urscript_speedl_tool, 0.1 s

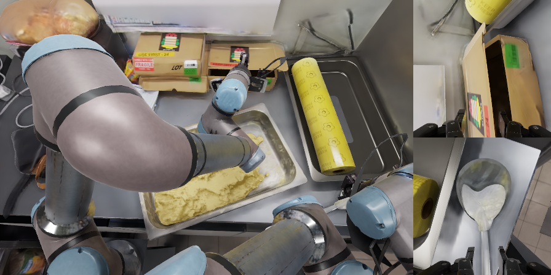R 393 665 102, -1 100 0, 29 1 -96, 33. L 120 618 585, 23 52 82, -15 85 -50, 46. Camera 769, -2 90 44, 100 3 0

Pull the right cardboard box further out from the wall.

speedl(in_tool([0.000, 0.000, 0.000, 0.00, 0.00, 0.00]), a=5) # right
rq_move(158) # right
speedl(in_tool([-0.003, -0.001, -0.003, 0.00, -0.02, -0.05]), a=5) # left
rq_move(122) # left
